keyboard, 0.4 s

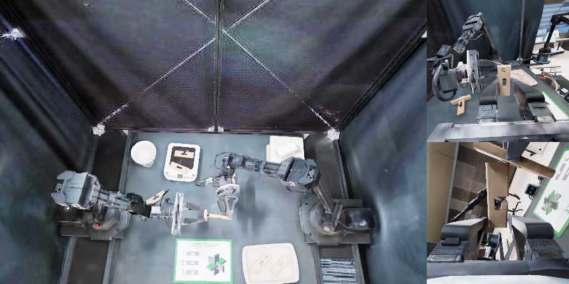R 59 1077 200, -9 3 -100, -32 95 6, 28. L -31 1064 201, 100 -5 -8, -8 3 -100, 28. Camera 1257, 0 90 43, 100 -1 0

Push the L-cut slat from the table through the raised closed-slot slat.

R> x28 L> d3 r11 s1 x28
